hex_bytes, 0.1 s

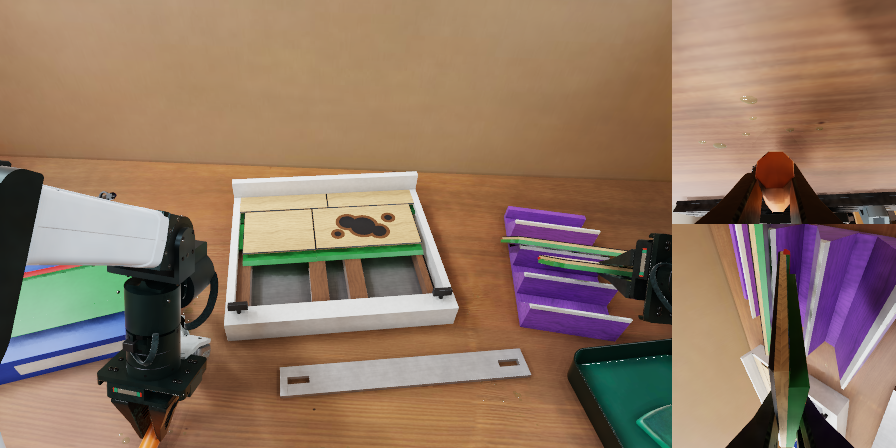R 380 451 393, -23 65 72, -11 72 -68, 12. L -201 559 223, -8 89 -44, 98 0 -18, 18. Camera 590, 2 69 72, 100 -3 0

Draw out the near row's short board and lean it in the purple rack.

800800800800800800FFF8057FE809800800800FAB
